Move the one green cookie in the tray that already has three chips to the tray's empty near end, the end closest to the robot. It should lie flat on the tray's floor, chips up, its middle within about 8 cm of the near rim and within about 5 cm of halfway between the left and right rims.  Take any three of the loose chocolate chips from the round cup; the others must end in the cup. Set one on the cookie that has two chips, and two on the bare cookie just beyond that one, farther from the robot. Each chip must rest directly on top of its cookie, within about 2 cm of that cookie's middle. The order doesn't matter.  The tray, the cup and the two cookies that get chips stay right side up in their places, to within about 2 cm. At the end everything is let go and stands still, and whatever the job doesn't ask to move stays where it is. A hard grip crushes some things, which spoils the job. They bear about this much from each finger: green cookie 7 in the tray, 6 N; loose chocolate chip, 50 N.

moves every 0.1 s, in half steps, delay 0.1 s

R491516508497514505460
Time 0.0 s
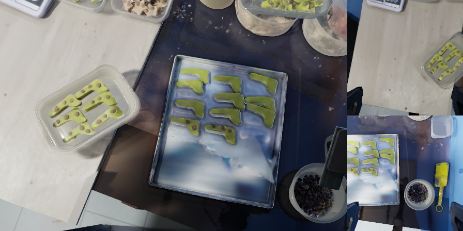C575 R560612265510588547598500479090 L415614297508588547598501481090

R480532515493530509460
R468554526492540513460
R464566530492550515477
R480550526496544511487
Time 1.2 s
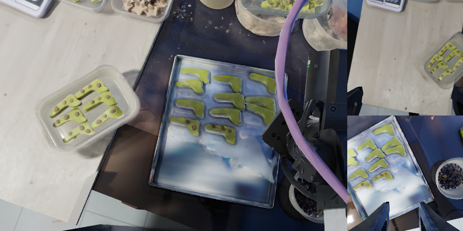C575 R545635275514594530576509436029 L415614297508588547598501481090

R477548522495538507500
R474556525493540509500
R472560525493546509500
R477548518495538507500
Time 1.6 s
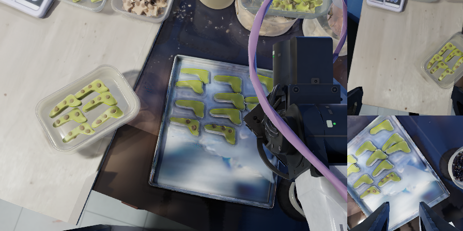C575 R540643280514596524563510423029 L415614297508588547598501481090

R473556519493540507500
R471558521493544509500
R477550518493536507500
R471556521493540507500
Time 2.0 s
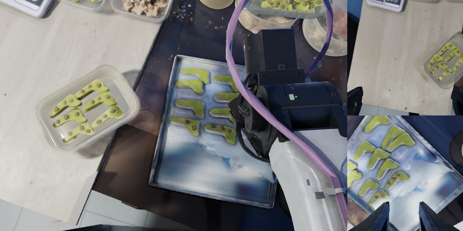C575 R535652283513598518548509413029 L415614297508588547598501481090

R467556524493544509500
R471544521495536509500
R469552523495538509500
R467554524496542511500
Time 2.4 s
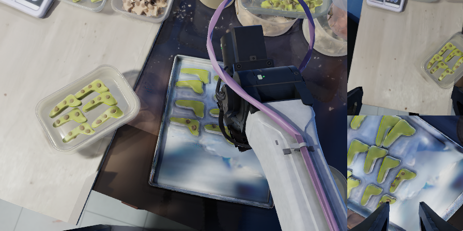C575 R531661286512598512532508406029 L415614297508588547598501481090

R471544521495534509500
R474550516496534511500
R480544511496532511500
R482544511495532509500
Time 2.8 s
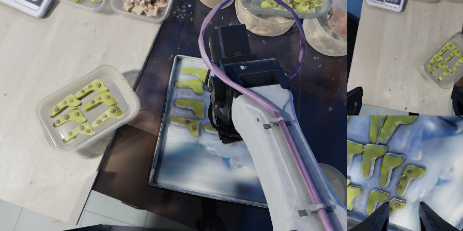C575 R527669290509599509516507402029 L415614297508588547598501481090

R485542505493526507500
R488538502493526507500
R490530500493524507500
R491526497493522507500
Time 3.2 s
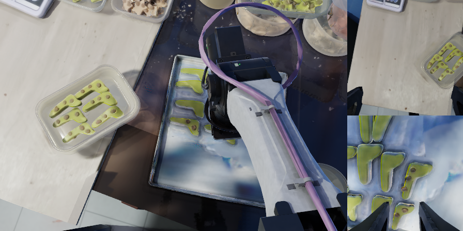C575 R526675291506600507503506400029 L415614297508588547598501481090

R495526495493520505500
R497524494493520505500
R497520492492516503500
R498522490489526508500
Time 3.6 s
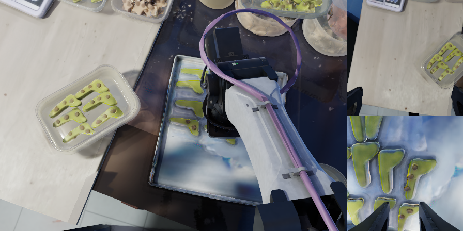C575 R524678292504600506495506400029 L415614297508588547598501481090

R500524488486536511500
R500520488485532509500
R502512489489522506500
R502506489490512504500
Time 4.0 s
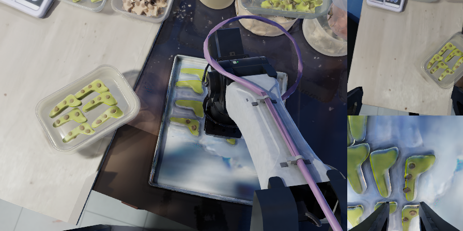C575 R524681292500600503483503402029 L415614297508588547598501481090

R504502487492508501500
R506502487492506499500
R506502487492506499500
R506502487492504499500
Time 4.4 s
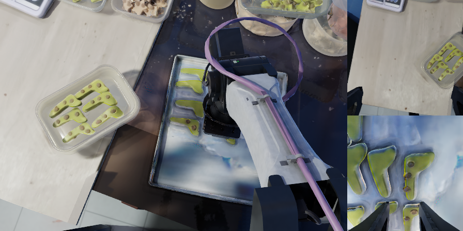C575 R523680292499600502480502402029 L415614297508588547598501481090

R504504489492502499500
R503504491
R501502494
hold
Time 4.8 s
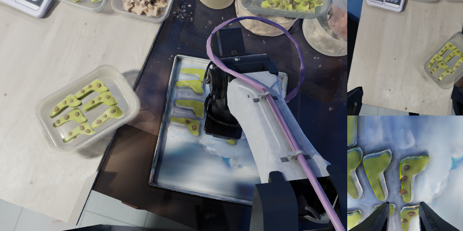C575 R524681290500600499479499402029 L415614297508588547598501481090

hold
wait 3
R500516500
R502528498
R502534498
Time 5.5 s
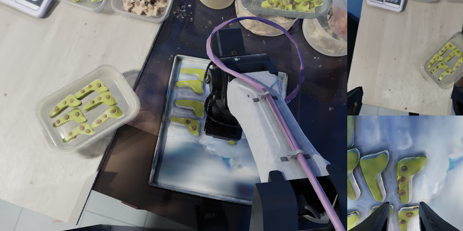C575 R524681290500600499479499402029 L415614297508588547598501481090

R501540494
R501540496
R500536498
R500532500
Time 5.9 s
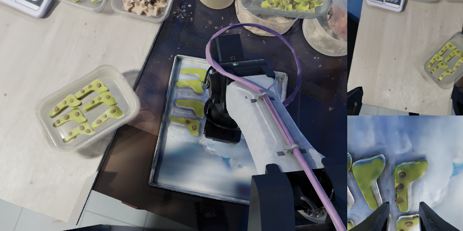C575 R524686289500600498479498402029 L415614297508588547598501481090

R500530500
R502526498
R501526496502498500500
R501526496
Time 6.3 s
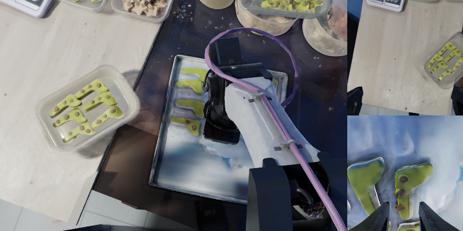C575 R524688290500600499479499402029 L415614297508588547598501481090

R501522496
R500516498
R502514498
R501512496
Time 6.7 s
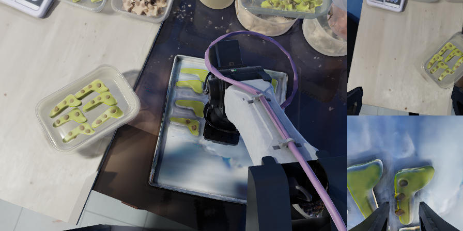C575 R524689290500600499479499402029 L415614297508588547598501481090

R501512496
R501512494
R501512496
R502508498
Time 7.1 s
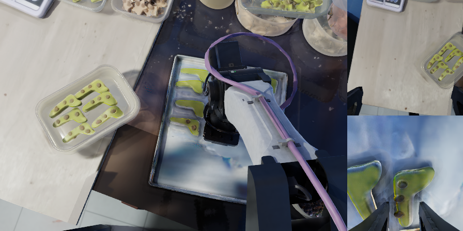C575 R524691289500600499479499402029 L415614297508588547598501481090

hold
hold
hold
hold
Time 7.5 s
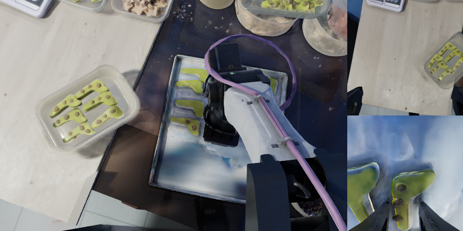C575 R524691289500600499479499402029 L415614297508588547598501481090

R500498498500498500486
R500498498500498500486
R500498500500500500492
hold
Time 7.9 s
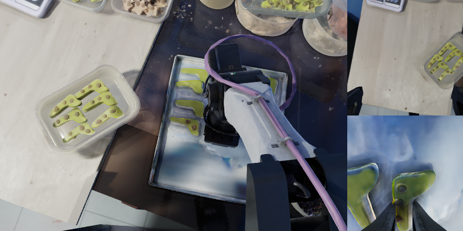C575 R524691289500600499480499402016 L415614297508588547598501481090

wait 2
R500494502
R500490500
R500474500
R500458498
R493448473
R486438454
R480446430
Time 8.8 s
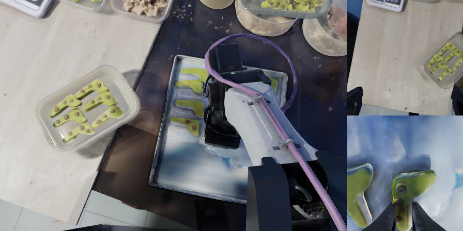C575 R525688286500600498480498402015 L415614297508588547598501481090

R476464417
R477482437
R479494449
R481498461
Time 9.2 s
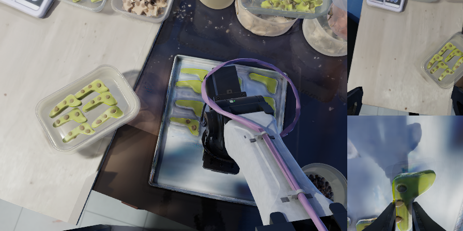C575 R523685274500600496480497402015 L415614297508588547598501481090

R481498459506502501500
R482494475508502501500
R485500492509502503500
R486506502509502503500
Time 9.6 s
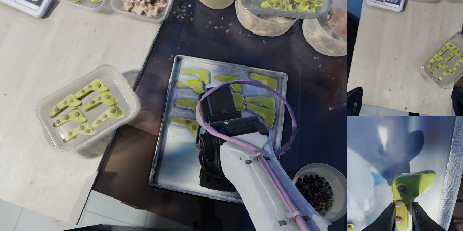C575 R521686267500600496480496402015 L415614297508588547598501481090

R488512502508502501500
R488512502506502501500
R488512504506500501500
R489512506
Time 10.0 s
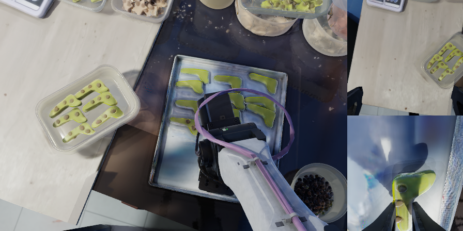C575 R521689266500600498480498402015 L415614297508588547598501481090

R490514504
R490514502
R492514501
R492512499
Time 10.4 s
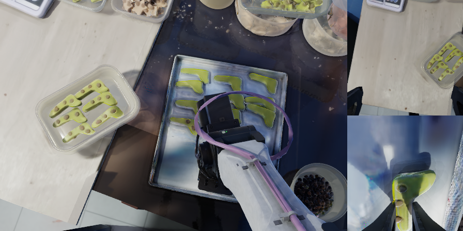C575 R521690267500600499480499402015 L415614297508588547598501481090

R492508499
R492506499
R491504497
R493504497
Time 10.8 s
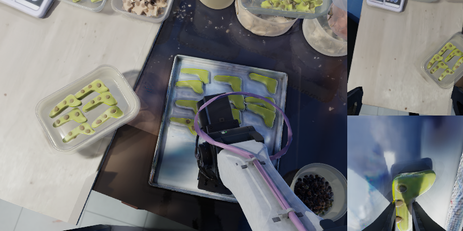C575 R520691267500600500480500402015 L415614297508588547598501481090

R493504497
R493504497
R496504499
R498502498
hold
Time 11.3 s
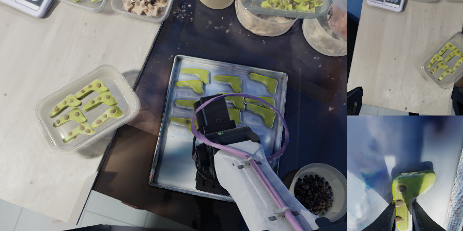C575 R520691267500600499480499402015 L415614297508588547598501481090

hold
hold
R500498500500500500513
R500498500500500500513
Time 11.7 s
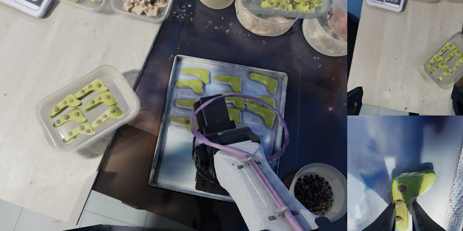C575 R520691267500600499480499402020 L415614297508588547598501481090

R500498500500500500507
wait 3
R500478500
R500458500
R502426502500486500486
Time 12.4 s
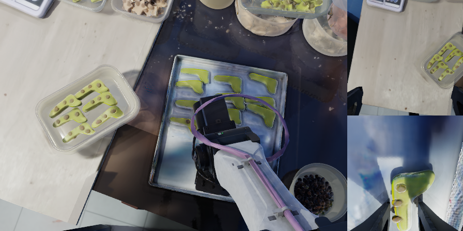C575 R520691266500600497480498402027 L415614297508588547598501481090

R503398508504470501486
R528398499504458501492
R554414481500450500500
R579446465496448499500
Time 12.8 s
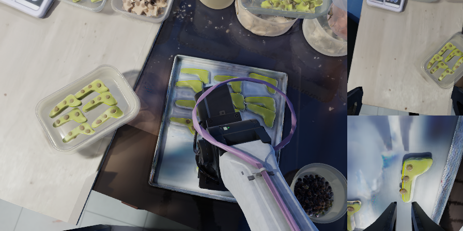C575 R522678267499600502494502400014 L415614297508588547598501481090

R591466463494446499500
R566480471496454499500
R563488467496450501500
R570488468498448500500
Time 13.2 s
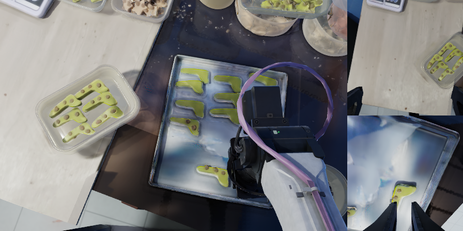C575 R534674263500600499513499401014 L415614297508588547598501481090

R561486476502456500500
R565484477502454500500
R569486476502450500500
R559488478502458502500
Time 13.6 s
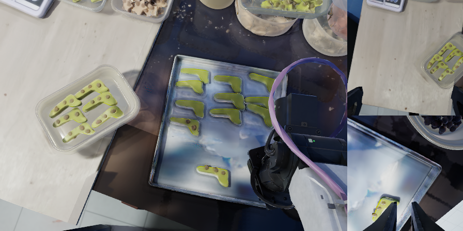C575 R545673260499600498531499405014 L415614297508588547598501481090

R567486475502456500500
R567486475502450500500
R558486480504456499500
R558490482504458499500
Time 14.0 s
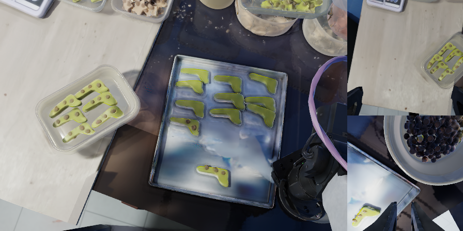C575 R556673255499600498546498411014 L415614297508588547598501481090

R550494486504458499500
R551496488504460499500
R547496490504466499500
R534504496504466499500
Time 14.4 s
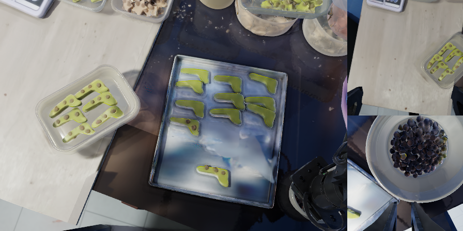C575 R563673252499600498559499420014 L415614297508588547598501481090

R525510502504468499500
R519516505504470499500
R517518505504474499500
R517520503504476499500
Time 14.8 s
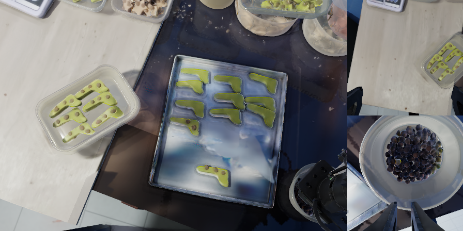C575 R565675252499600498570499428014 L415614297508588547598501481090

R515514506504482499500
R513512506506488499500
R511512506506494499500
R511510504
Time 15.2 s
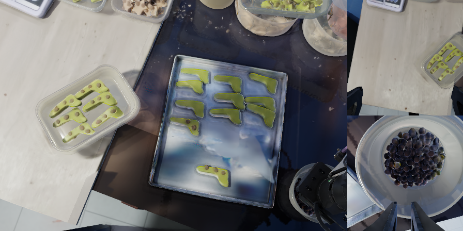C575 R565677252499600498574499433014 L415614297508588547598501481090

R511506504
R509504507
R509504505
R507502505
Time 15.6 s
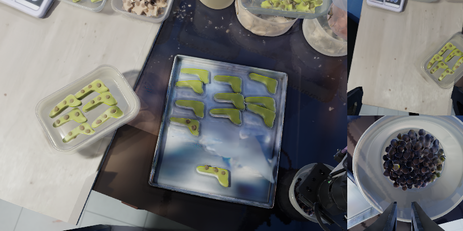C575 R566677252499600498574500433014 L415614297508588547598501481090

R507502503
R505502503
R503502504
hold
